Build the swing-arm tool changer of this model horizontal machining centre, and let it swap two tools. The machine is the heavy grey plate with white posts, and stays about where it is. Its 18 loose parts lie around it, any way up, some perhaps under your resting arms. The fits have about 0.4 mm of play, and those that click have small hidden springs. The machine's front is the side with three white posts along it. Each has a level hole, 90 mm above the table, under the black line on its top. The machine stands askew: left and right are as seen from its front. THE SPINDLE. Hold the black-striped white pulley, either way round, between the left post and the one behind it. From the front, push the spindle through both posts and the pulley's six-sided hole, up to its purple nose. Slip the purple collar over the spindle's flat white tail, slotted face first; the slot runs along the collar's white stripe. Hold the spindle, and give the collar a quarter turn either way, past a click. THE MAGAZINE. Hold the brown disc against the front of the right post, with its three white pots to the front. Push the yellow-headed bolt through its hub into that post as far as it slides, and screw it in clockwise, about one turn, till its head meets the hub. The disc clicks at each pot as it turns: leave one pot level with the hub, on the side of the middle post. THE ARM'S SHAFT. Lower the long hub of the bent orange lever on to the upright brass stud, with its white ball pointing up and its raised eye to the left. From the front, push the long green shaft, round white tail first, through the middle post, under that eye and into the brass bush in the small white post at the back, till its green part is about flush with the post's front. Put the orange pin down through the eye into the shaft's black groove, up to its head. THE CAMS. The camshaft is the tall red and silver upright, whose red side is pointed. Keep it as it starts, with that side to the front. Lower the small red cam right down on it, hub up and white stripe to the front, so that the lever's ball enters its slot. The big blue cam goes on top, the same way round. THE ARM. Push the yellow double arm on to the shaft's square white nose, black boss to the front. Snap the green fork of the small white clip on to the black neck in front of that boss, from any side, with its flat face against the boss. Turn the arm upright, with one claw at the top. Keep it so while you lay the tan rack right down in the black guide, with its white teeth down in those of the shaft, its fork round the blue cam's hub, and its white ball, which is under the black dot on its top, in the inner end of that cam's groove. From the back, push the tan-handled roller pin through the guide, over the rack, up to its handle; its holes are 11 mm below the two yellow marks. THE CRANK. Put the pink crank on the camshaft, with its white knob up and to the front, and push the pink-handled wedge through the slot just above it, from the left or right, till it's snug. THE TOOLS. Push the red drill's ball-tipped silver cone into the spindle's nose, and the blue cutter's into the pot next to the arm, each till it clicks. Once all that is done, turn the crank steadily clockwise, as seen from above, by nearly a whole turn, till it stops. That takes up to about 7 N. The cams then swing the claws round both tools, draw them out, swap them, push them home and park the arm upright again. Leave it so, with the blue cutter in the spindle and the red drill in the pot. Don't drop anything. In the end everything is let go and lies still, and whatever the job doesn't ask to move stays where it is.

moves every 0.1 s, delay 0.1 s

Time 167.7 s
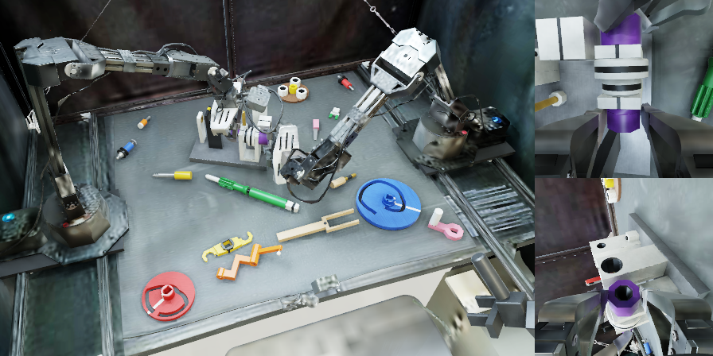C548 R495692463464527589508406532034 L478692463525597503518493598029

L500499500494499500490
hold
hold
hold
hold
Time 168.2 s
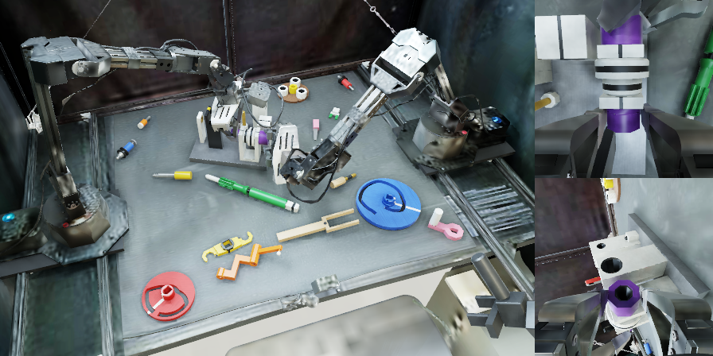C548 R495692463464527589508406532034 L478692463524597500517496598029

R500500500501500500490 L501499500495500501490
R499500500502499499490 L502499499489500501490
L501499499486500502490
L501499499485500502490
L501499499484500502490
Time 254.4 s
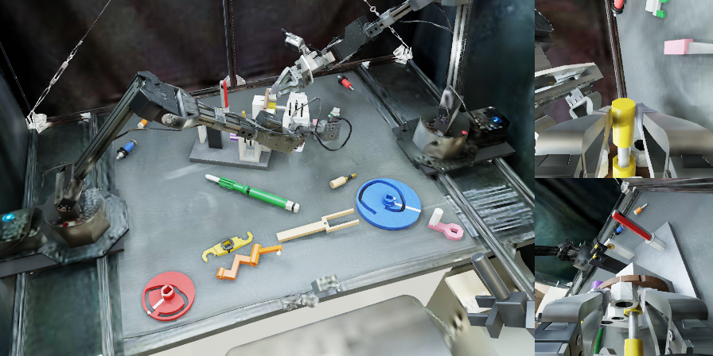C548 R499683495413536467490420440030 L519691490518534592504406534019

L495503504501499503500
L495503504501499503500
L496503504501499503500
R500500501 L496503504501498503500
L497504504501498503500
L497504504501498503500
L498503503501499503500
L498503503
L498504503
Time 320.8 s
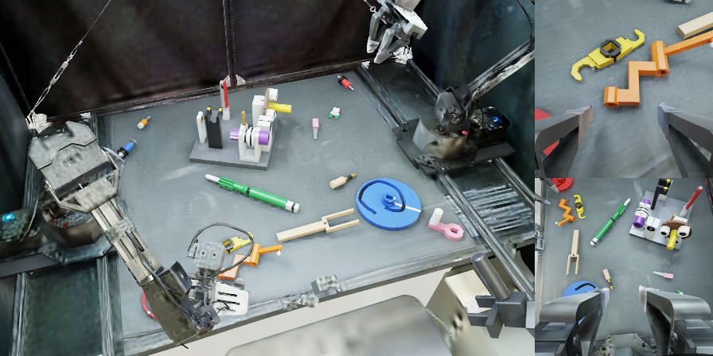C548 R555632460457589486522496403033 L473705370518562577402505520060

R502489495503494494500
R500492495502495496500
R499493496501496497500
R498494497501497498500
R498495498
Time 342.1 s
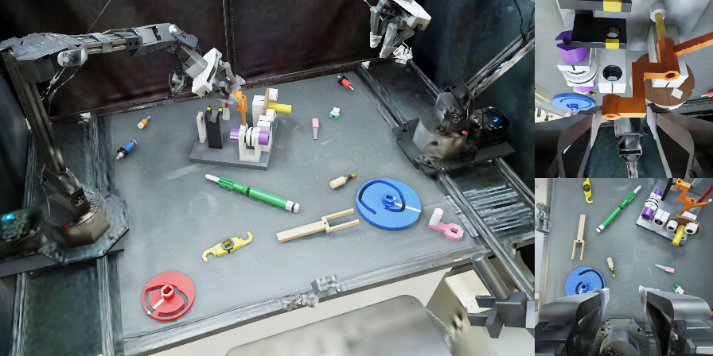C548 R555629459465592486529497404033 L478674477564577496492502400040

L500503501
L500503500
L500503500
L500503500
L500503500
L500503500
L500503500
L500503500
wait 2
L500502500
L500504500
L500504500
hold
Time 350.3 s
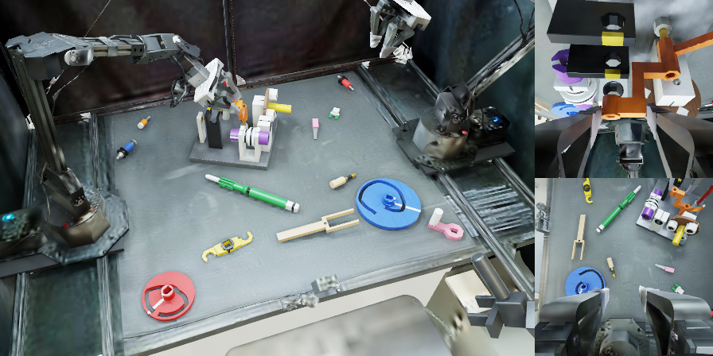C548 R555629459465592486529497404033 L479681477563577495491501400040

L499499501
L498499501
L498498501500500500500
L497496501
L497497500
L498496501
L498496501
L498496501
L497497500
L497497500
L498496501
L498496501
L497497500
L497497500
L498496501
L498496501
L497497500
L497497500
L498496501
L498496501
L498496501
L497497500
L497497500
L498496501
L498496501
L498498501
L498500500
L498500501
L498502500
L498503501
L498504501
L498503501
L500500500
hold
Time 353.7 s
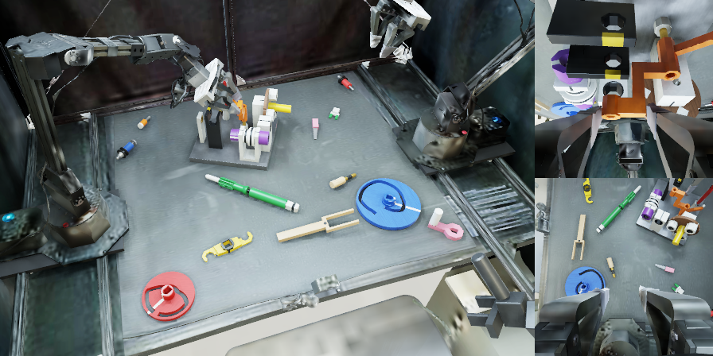C548 R555629459465592486529497404033 L479681477564577495491501400040

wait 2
L500502501
L499503502500500501500
L499503501
L499503501
L499503501
L499503501
L499503501
L499503501
L499503501
L499503501
L499502501
L500501501
L500500501
L500499500
L500498501
L500497500501500499500
L500497501
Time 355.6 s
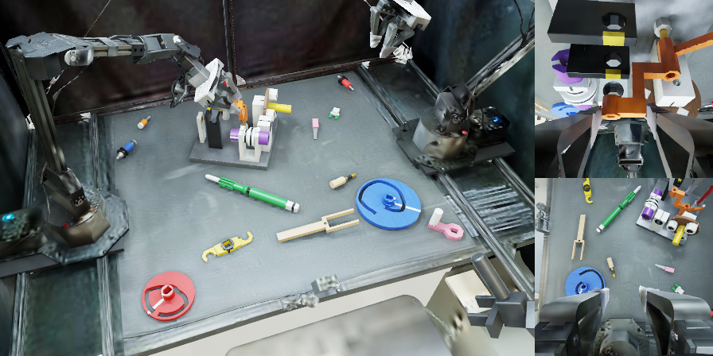C548 R555629459465592486529497404033 L479681477563577496492501400040

L500498500
L500497501
L500497501
L500496501
L500496501
L501496501
L501496501
L501496501
L500497501
L500497501
L500497501
L500497501
L500497501
L500497501
L500497501
L500498501
L500498501
L500498501
L500498500
L500498500
L500498500
L500498501
L500498501
L500498501
L500499501
L500501500
L500502501
L500503500
L500504500
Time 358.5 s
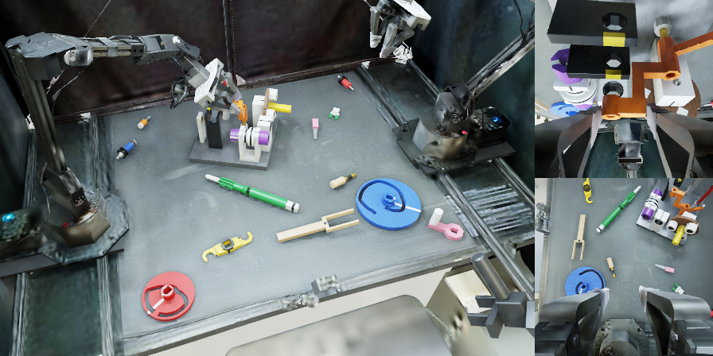C548 R555629459465592486529497404033 L479681477564577496492501400040

L500505500
L500505500
L500500500
hold
hold
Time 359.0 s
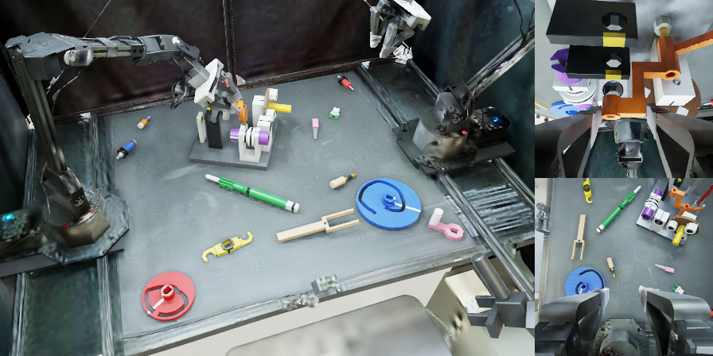C548 R555629459465592486529497404033 L479681477564577496492502400040

hold
L500502500
L500503501498500502500
L501503501
L501503501
L501503501
L501502501
L501502501
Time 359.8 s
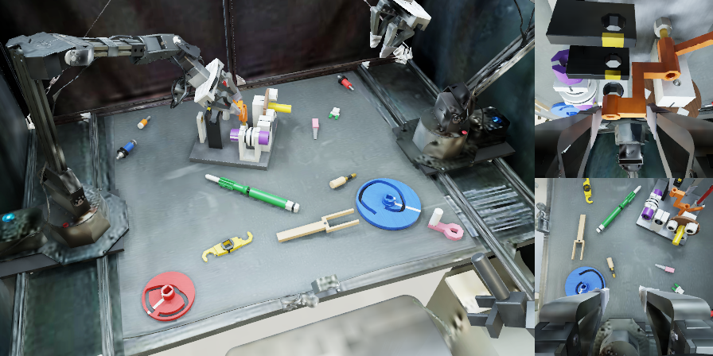C548 R555629459465592486529497404033 L479682477563577495492501400040

hold
L501502500
L501504501
L501503501
hold
hold
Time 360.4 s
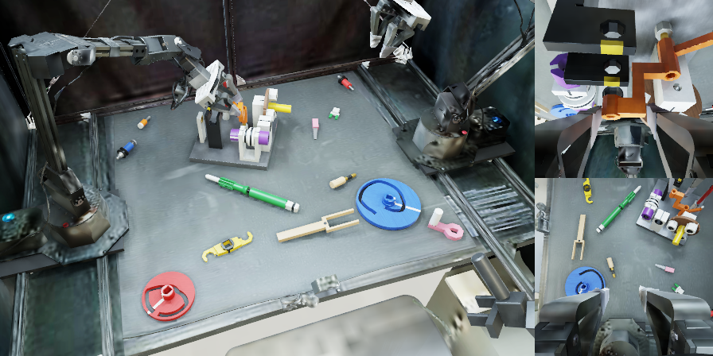C548 R555629459465592486529497404033 L479683477563578495492500400040

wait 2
L501501500
L501503501
L500504500
L500505500
L500505500
L500505500
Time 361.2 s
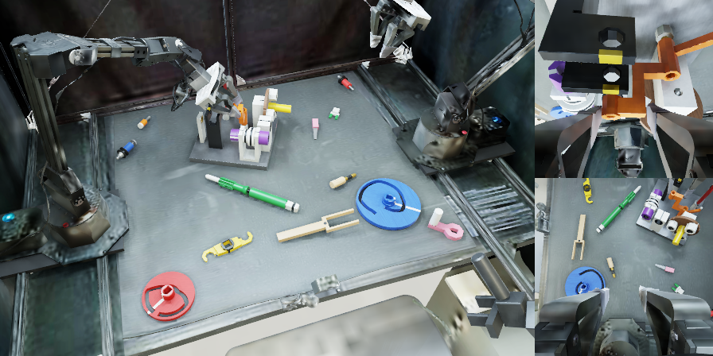C548 R555629459465592486529497404033 L479685477562578494492499400040

L500503499
hold
hold
hold
hold
L501502500
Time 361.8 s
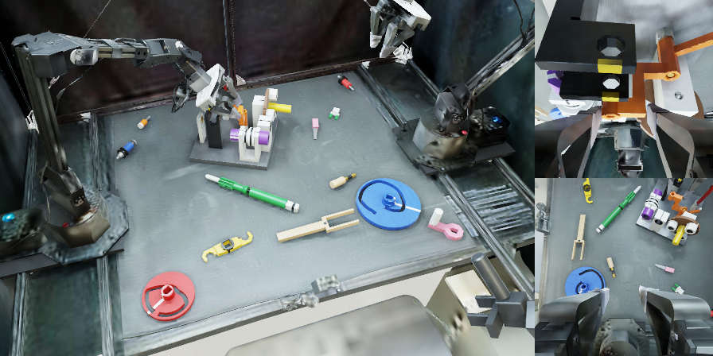C548 R555629459465592486529497404033 L479686477563578494492499400040

L501502500
L501503500
hold
hold
hold
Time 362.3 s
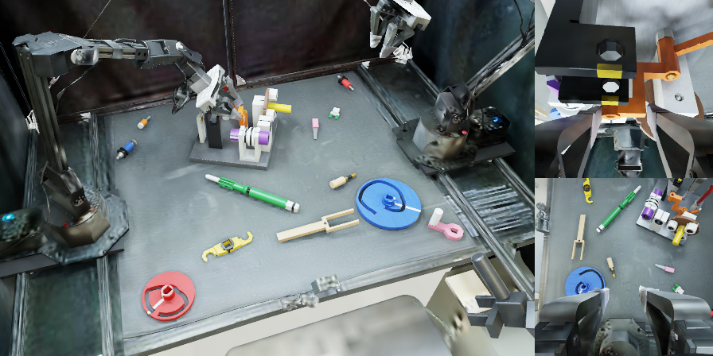C548 R555629459465592486529497404033 L479686477563578495492499400040

L500502500
L500503500
L500503500
L500503500
L500500500
hold
L499500499
L499499499
L499498499
L499498499
R494509494500503499518 L499497498
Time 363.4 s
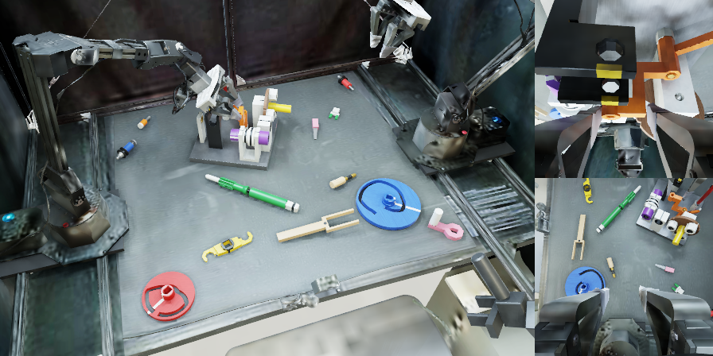C548 R555629459465592486529497404033 L479686477563577495492500400040

R488517489500506498518 L498496498
R481527485501508497510 L499496499500500500514
R477530485501510497500 L499497499500500500510
R474532485501511497500 L499497499500500500506
R483521491501507498500 L499497499
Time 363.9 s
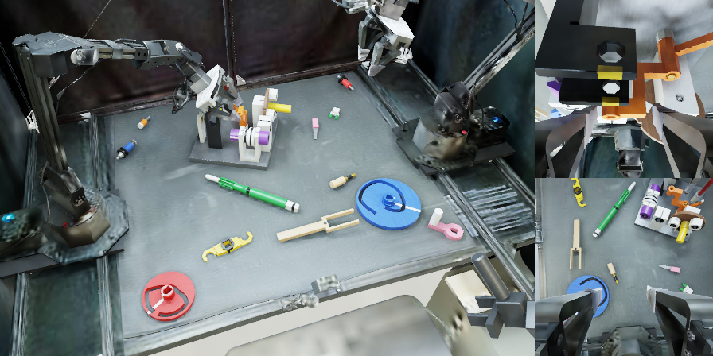C548 R546640453467594491514495401050 L479686477563578494491500400050

R483521491501506499500 L499496499
R481525489501508499500 L499496499
R477531485501510498500 L499496499
R485521490501506499500 L500496500
R485520490501506500500 L500496500
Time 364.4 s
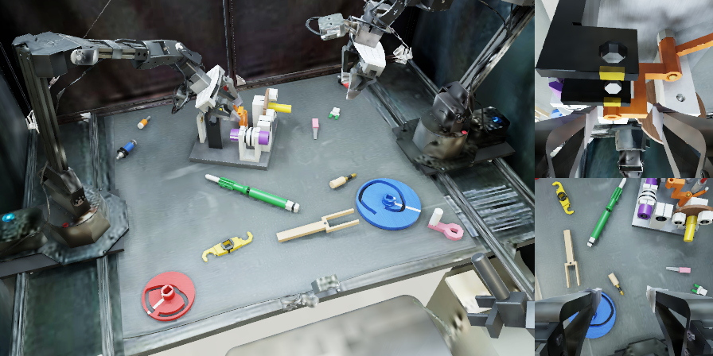C548 R538650449468595495501496400050 L479686477563578494491500400050

R482523489501508500500 L500496500
R478529485501509499500 L500496500
R485519490501505500500 L500496500
R484519490501505501500 L498494500
R481522489501507501500 L497493500
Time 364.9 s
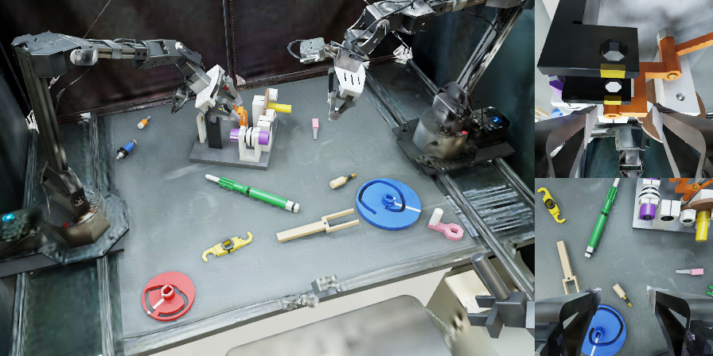C548 R531659444469595499491496400050 L479686477563578494491500400050

R478528485501508500500 L495492501
R485518490501505501500 L496495502
R484516490501505501500 L495494502
R479518488501506502500 L495492502
R475523484501507503500 L494490502
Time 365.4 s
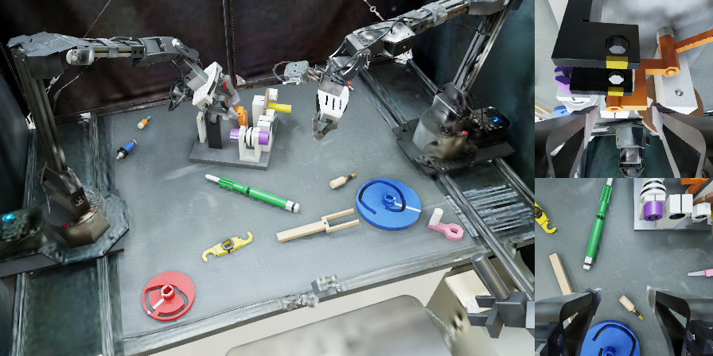C548 R522673439472596505478499402050 L477683477563578494491499400050

R482512488500505503500 L495493502
R481511487500504503500 L495492502
R477514487500505503500 L495490503
R473520484500506504500 L494489503
R480511488500504504500 L496492503
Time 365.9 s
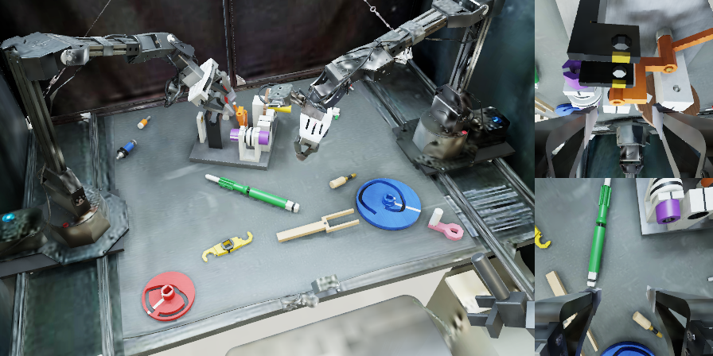C548 R514683435472596508470499405050 L474680477562578494491499400050

R480510487500504504500 L496491503
R477514486500505504500 L496490504
R474519483500505504500 L495489504
R474521483500505504500 L495488501504504499500
R474522483500505504500 L496487497507509499500
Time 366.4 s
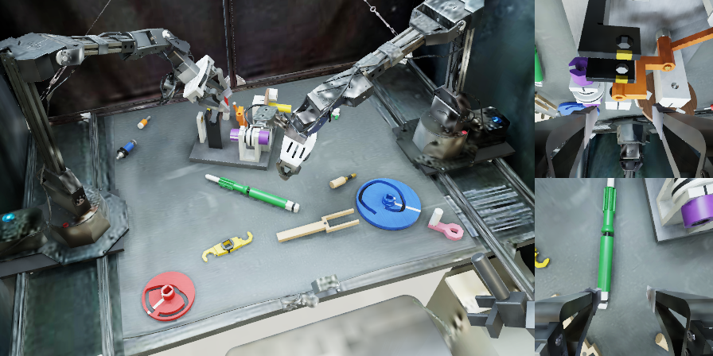C548 R505696430472595512461500408050 L472677476562578493489500401050

R475520484500504504500 L497488495509512499500
R482515488500502504500 L496487493510515500500
R487510491499501504500 L495486491512517500500
R492503493499500504500 L494484490513519500500
R493498495499500503500 L495484489514520500500
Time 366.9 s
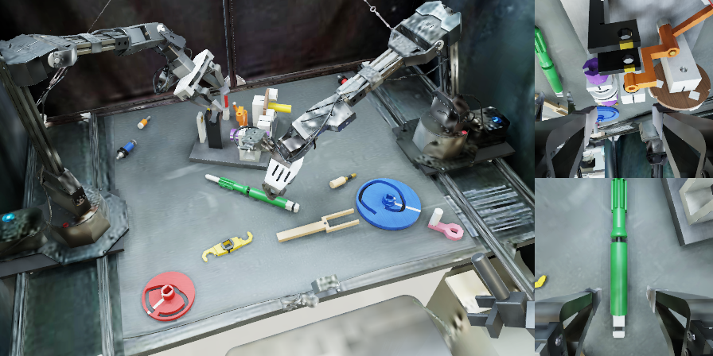C548 R500705427472595513457500410050 L469673472560579491468513406050

R495495496499500503500 L495484489514520500500
R496494496499500503500 L495484488514520500500
R496491496499499503500 L495484487513520500500
R496490497500499503500 L496484487513520500500
R497489497500499503500 L496485487513520500500
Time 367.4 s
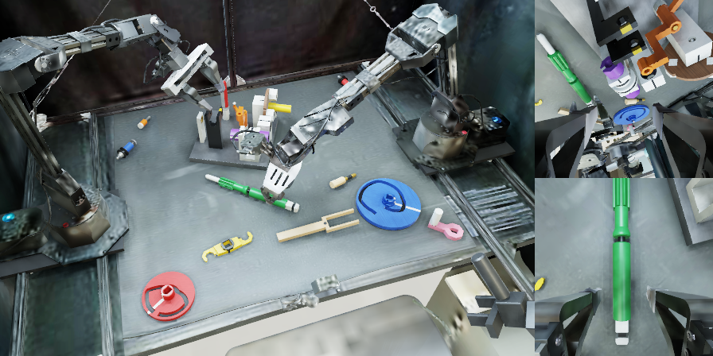C548 R499707426471595513457499410050 L465668467556582489443529423050

R497490497 L496484487514521500500
R497489496 L497484487514521500500
R497488496 L496484488514521500500
R497489497 L496485488513521500500
R497489497 L496485488513521500500
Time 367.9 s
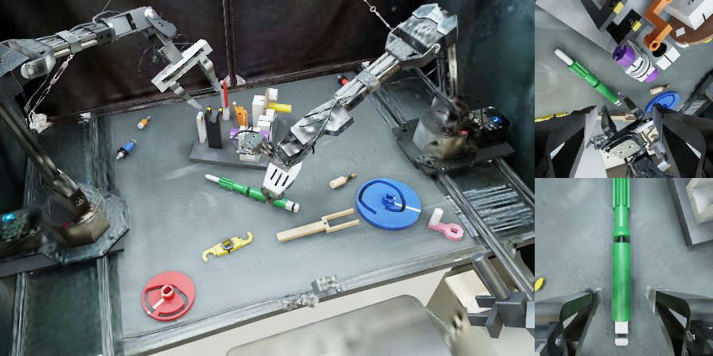C548 R499707426471595513457499410050 L461662461552585488423540450050

R497488496499500503500 L496485488513520500500
R497489497 L496484487513520500500
R497489496 L496484487514521499500
R497488496 L496484487514521500500
R497489497 L495484487514521500500
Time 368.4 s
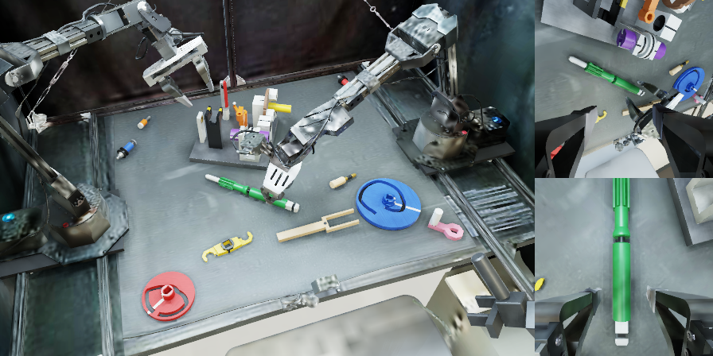C548 R499707426471595513457499410050 L458656455548587489412546486050

R497489497 L496484487513521500500
R497489497 L496485488513520500500
R497489497 L496485488513521500500
R497489497 L496485488513521500500
R497489497 L495484487514521500500
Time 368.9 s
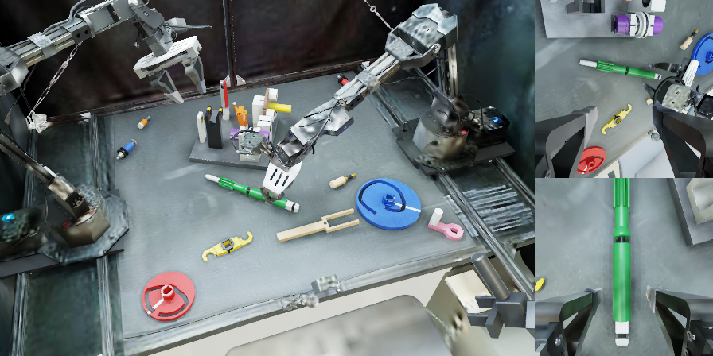C548 R499707426471595513457499410050 L455650449544589491412545517050

R497489497 L496485488513519500500
R497489497 L497487490511517501500
R497489497 L499489492509514501500
R497489497 L501493496506509500500
R497489497 L502493498505508500500
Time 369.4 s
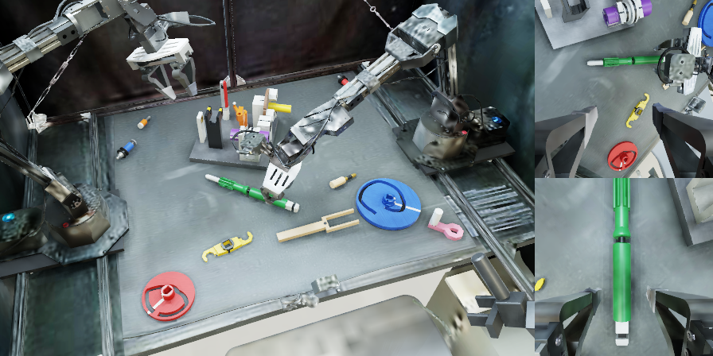C548 R499707426471595513457499410050 L452646444542591494418540542050

R498490497 L502494498505507500500
R498490497 L502494498505508500500
R498491498 L502494497505508500500
R498494499 L502494498504507500500
R499497500 L502494498504507500500
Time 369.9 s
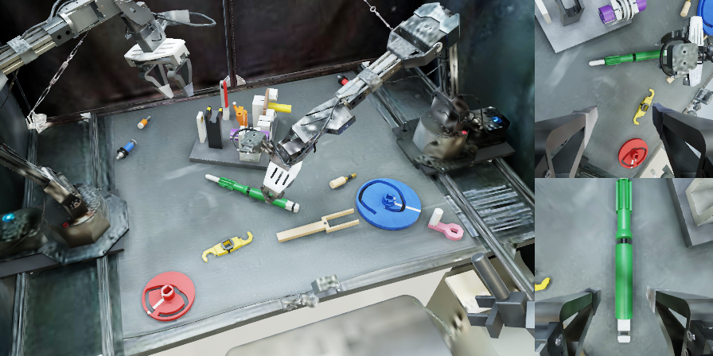C548 R499705426470594512457498410050 L451644442540591496422537550050

R499498500 L503495499504507500500
R499498500 L503496500503505500500
R499498500 L504497501502503499500
R499498500 L504498502
L505499503
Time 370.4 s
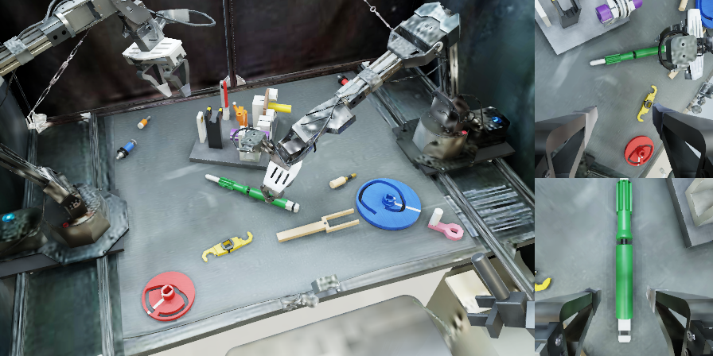C548 R499705426470594512457498410050 L450643441540591496424536555050

L505499503
L505500503
L505500503
L505500503
L504500503
L504500503
L504500502
L504500502
L504500502
L504500502
L504500502
L504500502
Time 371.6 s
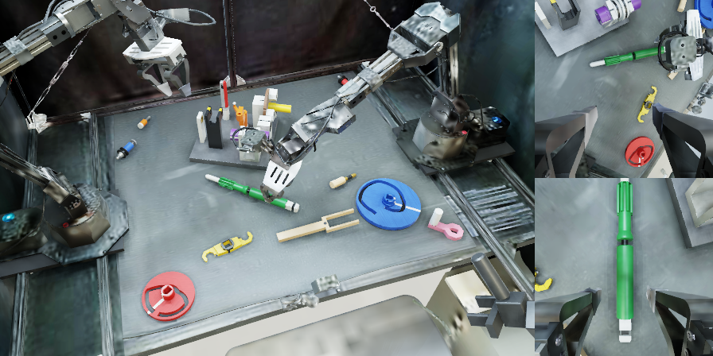C548 R499705426469594512457498410050 L451642441541591497425536555050

L503499501
L501500501
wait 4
L497495495505507501500
L494490489509514501500
L492486484512518501500
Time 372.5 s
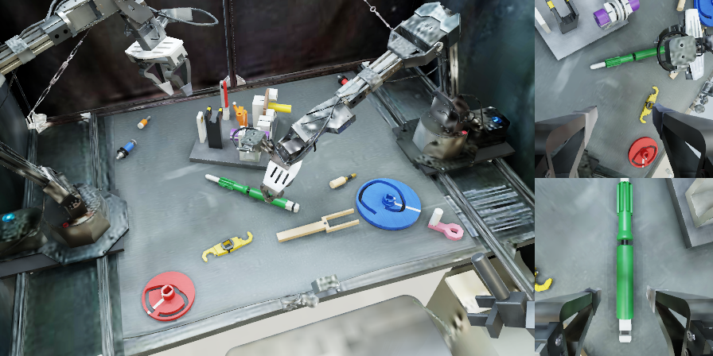C548 R499705426469594512457498410050 L451641440540592498429532563050

L490484483512519502500
L490484483512518502500
L489484483512518502500
L490485484512518502500
L490486486511516501500
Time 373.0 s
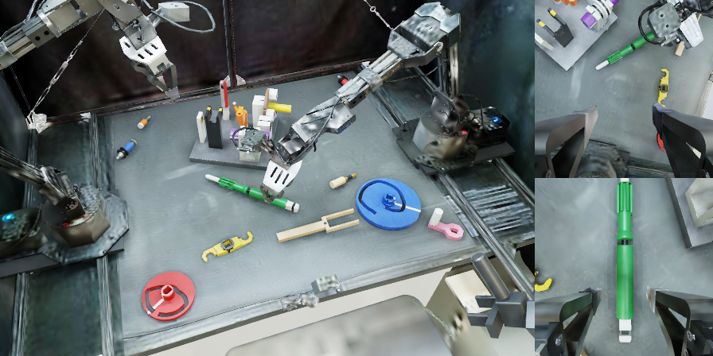C548 R499705426469594512457498410050 L448635433538593503451517585050

L492489489509512501500
L493492492507509501500
L494493493506507501500
L495494495505506501500
L496495495503505501500
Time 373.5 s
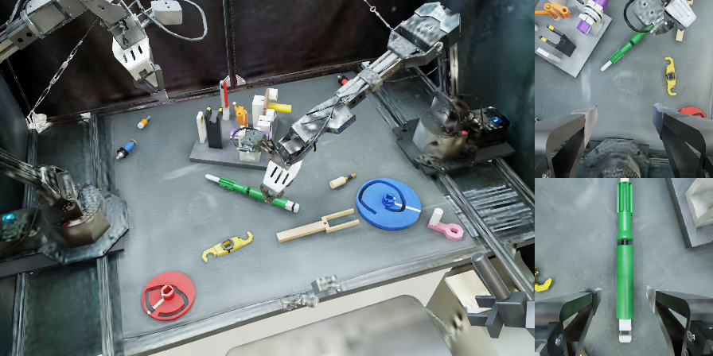C548 R499705426469594512457498410050 L445631429538592508464507593050

L497496496503505501500
L497496496503505501500
L497497497503503501500
L497498498502502501500
L498498498
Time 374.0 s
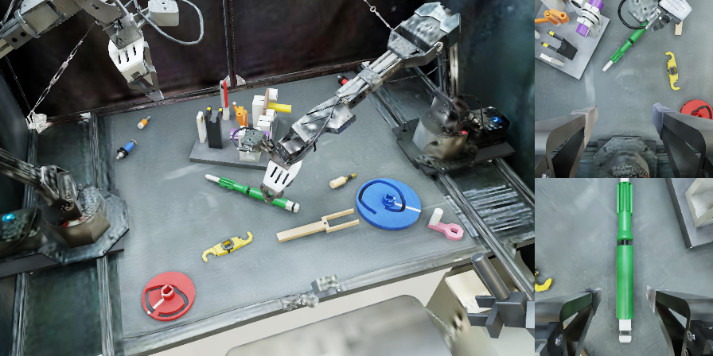C548 R499705426469594512457498410050 L444629427537592509470503595050

L498498499501501500500
L498499499
hold
hold
hold
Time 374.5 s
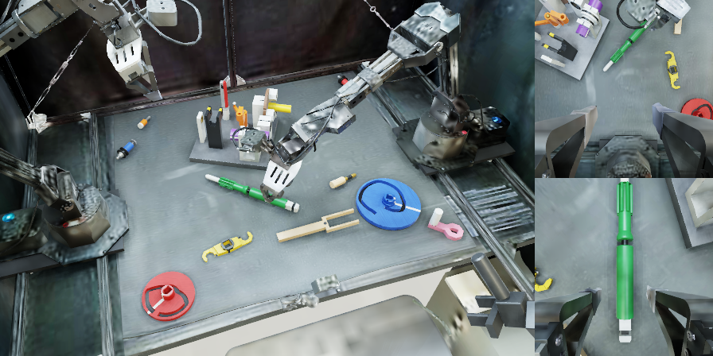C548 R498704425469594512457497410050 L444629427537592510471502596050

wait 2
R499504501
R499508501
R497512502
R497517503
R498517505
R499515505
R499515505
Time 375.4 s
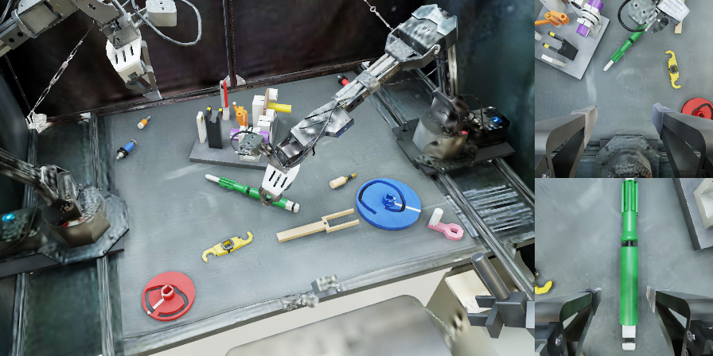C548 R497707425468594511458496409050 L444629427537592510471502596050

R499516506
R499514507
R500513507
R500512507
R500512506
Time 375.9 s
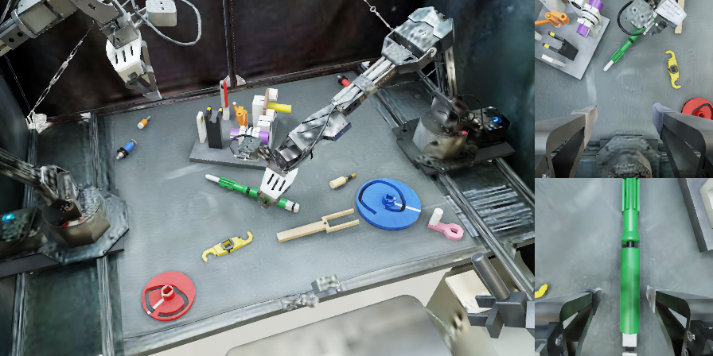C548 R496710425467594511458496409050 L444629427538592510471502596050

R500510506
R501509505
R501508505
R501507505
R501507505
R501507506
R501507506
R501507506
R501507506
R501507505
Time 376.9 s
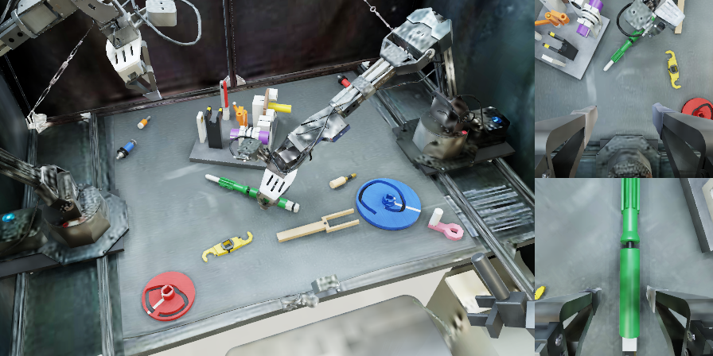C548 R496711425468594512458497409050 L444629427538592510471502596050

R501505504
R501504502
R501503502
R501503502
R501502501
R501502501
R501502501
R501502501
R501502501
R501502501
R501502501
R501502501
hold
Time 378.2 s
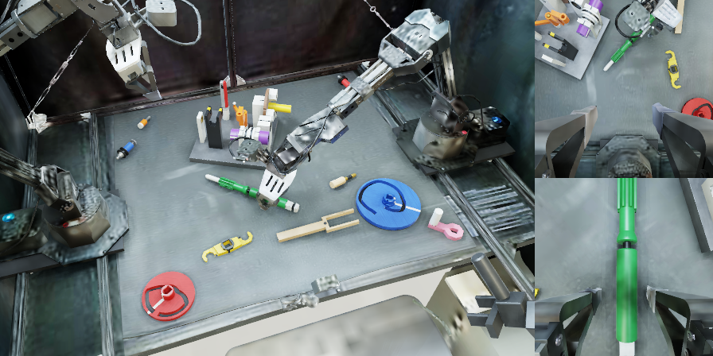C548 R496713426469594512457498410050 L444629427538592510471502596050

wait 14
R500499500500500500460
R500500500501500500460
R500500500501500500464
R500499500500500500478
R500499499500500500478
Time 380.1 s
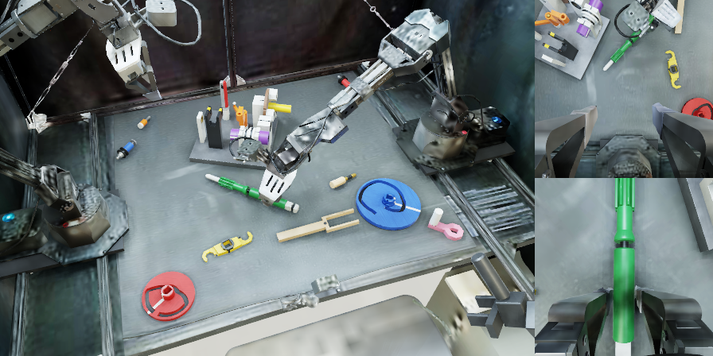C548 R496713427469594513457498410023 L444629427538592510471502596050

R500499499500500500478
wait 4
R499493499
R499487500
R499476499
R497464498
R494461497499498503490
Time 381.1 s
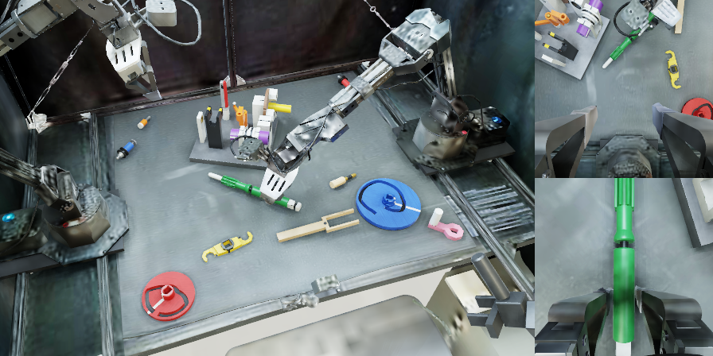C548 R498710428472595514456500410023 L444629427538592510471502596050

R494466496499498503490
R494474497499499503490
R495478497499499503490
R494482497499499503490
R494484496499498503490
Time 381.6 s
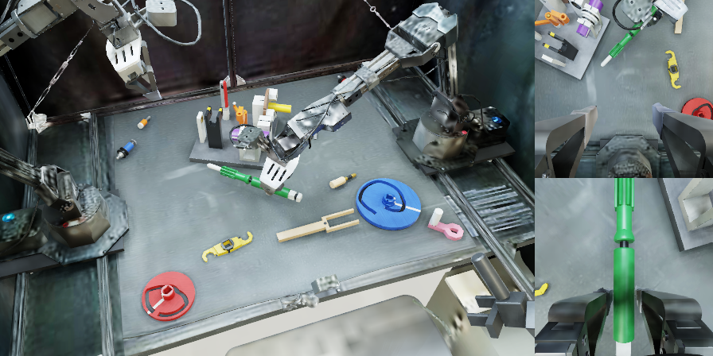C548 R498703428472595514455500410023 L444629427538592510471502596050

R493485497499498503490
R494487497499498503490
R494487497499499503490
R494487497499498503490
R494487497499499504490
R494487497499499504490
R494488497499499503490
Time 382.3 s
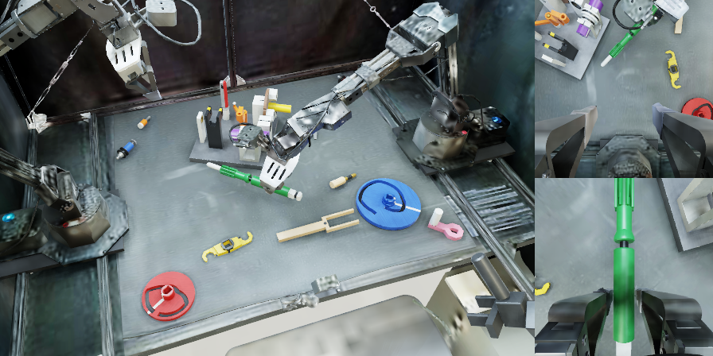C548 R498702427472595514456500410023 L444629427538592510471502596050

R494489498499499503490
R494489498499499503490
R494489497499499503490
R495489497499499503490
R495489497499499503490
R494489497499499503490
R494489498499499503490
R494489498499499503490
R495489497499499503490
R495489497499499503490
R494489497499499503490
R494489498499499503490
R494489498499499503490
R495489497499499503490
R495489497499499503490
R494489497499499503490
R494489498499499503490
R494489498499499503490
R497479499499498503490
R500469501499498503490
R504450504499497503490
R508438507499497502490
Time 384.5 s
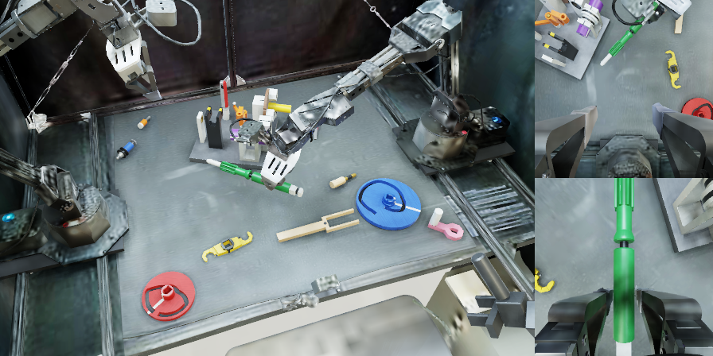C548 R499696428472595513457500410023 L444629427538592510471502596050

R513435511499496502490
R515437514499496503490
R522449519499495503490
R529459524499495502490
R533474526499494501490
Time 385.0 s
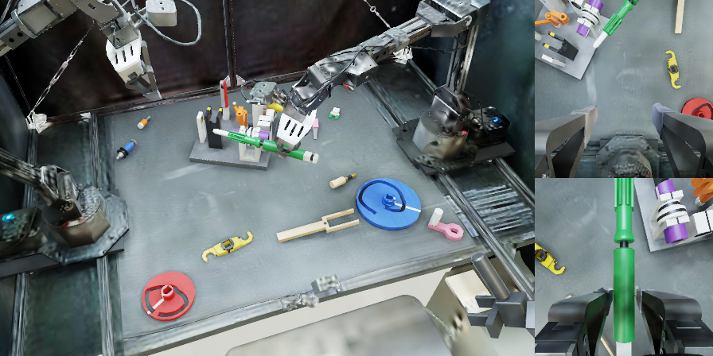C548 R510672435469595510464498407023 L444629427538592510471502596050

R534484527500494500490
R529491523500495501490
R529496523500495501490
R531498523500494501490
R532500525500494500490
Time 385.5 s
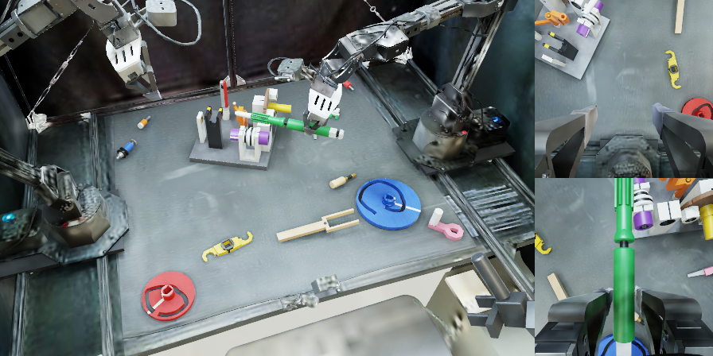C548 R523669445468595508470498405023 L444629427538592510471502596050

R533503524500494500490
R532506525500494500490
R529508522500495500490
R527515520500495501490
R526523519501495501490
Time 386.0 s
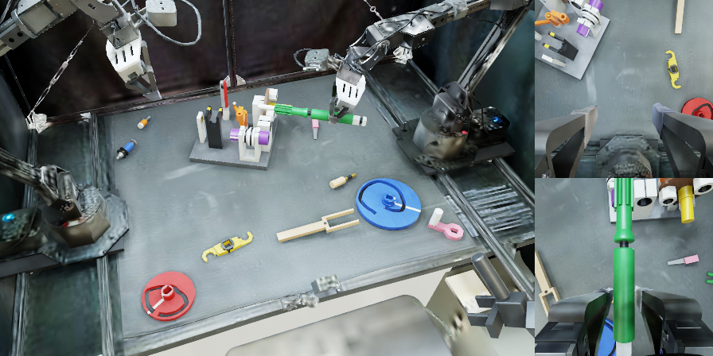C548 R537671454467594505478497403023 L444629427538592510471502596050

R520522515501496500490
R517527513501496499490
R515533512501496499490
R512532511
R509530509
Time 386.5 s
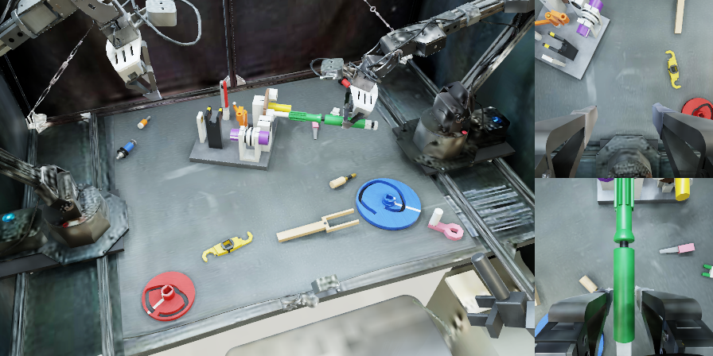C548 R545683461467594504482498402023 L444629427538592510471502596050

R507527507500498500490
R505525506
R504521505
R503518504501498499490
R499514503
